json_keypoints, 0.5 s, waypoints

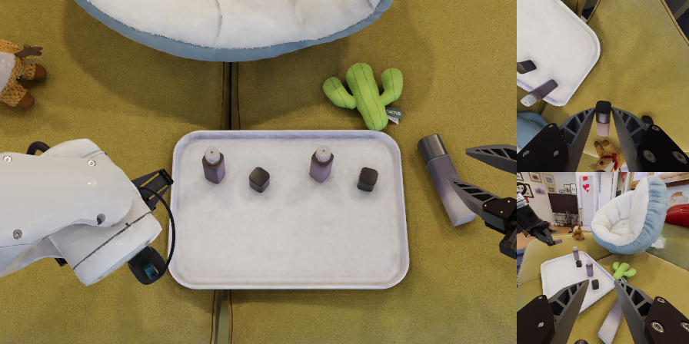R 470 -342 137, 61 71 -36, 77 -64 4, 43. L 461 69 81, 36 10 -93, -56 82 -13, 26. Camera 117 -82 895, 44 -2 -90, -5 -100 0
{"right": {"points": [396.7, -427.0, 179.7, 445.6, -321.9, 135.2, 494.0, -362.3, 137.9]}, "left": {"points": [418.1, 56.6, 192.5, 448.2, 87.4, 78.2, 473.9, 50.3, 84.0]}}

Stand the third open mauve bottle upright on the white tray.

{"right": {"points": [370.5, -289.6, 135.9, 407.6, -171.8, 123.4, 461.8, -205.6, 130.6]}, "left": {"points": [452.6, -19.8, 267.6, 443.5, -47.0, 150.0, 466.9, -66.5, 156.9]}}
